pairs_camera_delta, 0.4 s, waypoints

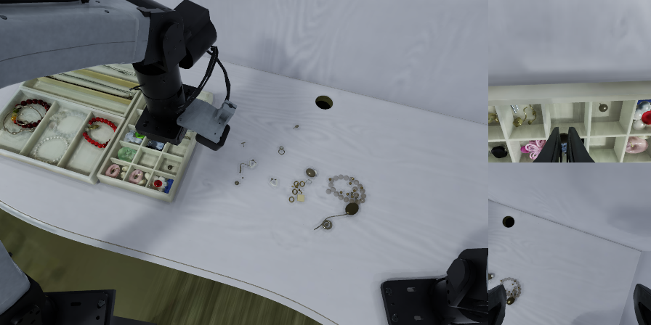R 362 -165 393, -4 0 100, 100 -4 4, 98. L -121 -45 600, -4 46 89, -29 85 -45, 8. Camera 567, 3 -46 -89

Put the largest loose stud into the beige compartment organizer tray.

R: position x=+0 y=+0 z=+0 | L: position x=-3 y=+13 z=+19 rotation rx=-0.6 ry=-0.5 rz=+0.1 grip=-5
